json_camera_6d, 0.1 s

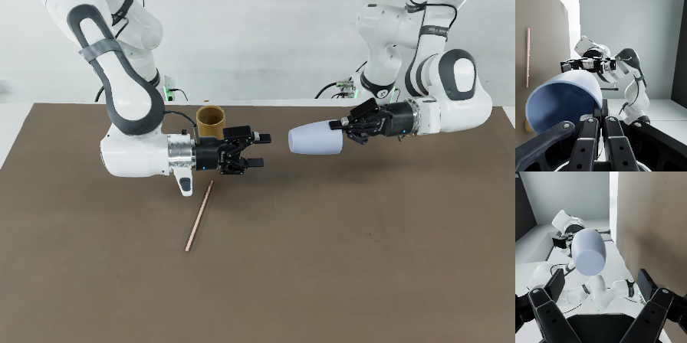R 22 -47 831, 97 -5 22, -16 54 83, 88. L 171 -100 813, -99 12 -8, 0 -58 -81, 4. Camera 876, 2 -59 -81
{"right": {"position": [0.022, -0.047, 0.831], "rotation": [0.163, 0.840, -0.517, -0.156, 0.540, 0.827], "gripper": 0.088}, "left": {"position": [0.171, -0.100, 0.813], "rotation": [0.143, 0.803, -0.579, -0.003, -0.584, -0.812], "gripper": 0.004}}

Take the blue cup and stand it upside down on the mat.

{"right": {"position": [0.050, -0.065, 0.832], "rotation": [0.137, 0.810, -0.570, -0.036, 0.579, 0.814], "gripper": 0.088}, "left": {"position": [0.171, -0.100, 0.813], "rotation": [0.143, 0.803, -0.579, -0.002, -0.585, -0.811], "gripper": 0.000}}
